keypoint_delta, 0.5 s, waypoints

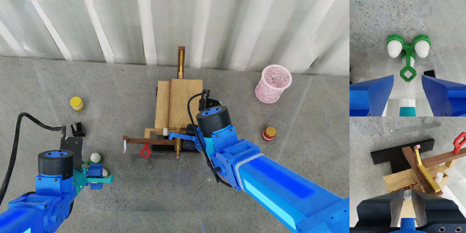R 51 687 271, -30 80 53, -93 -37 4, 12. L -221 714 187, 3 83 55, -100 1 3, 43. Camera 802, 1 91 42, 100 -1 0

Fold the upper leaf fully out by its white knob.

R524479499490494502512503501 L500500500495500500504500499
